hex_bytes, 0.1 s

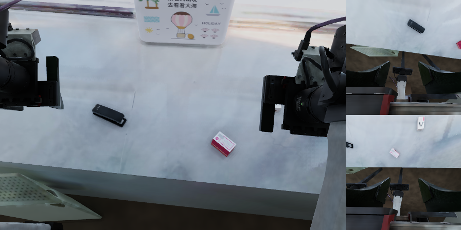R 230 450 216, 5 89 46, 100 0 -10, 87. L -298 471 279, -2 91 41, 100 1 4, 87. Camera 770, 0 88 47, 100 0 0

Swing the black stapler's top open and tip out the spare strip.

8008008008008008000007E18F38EE8E67E26A201D
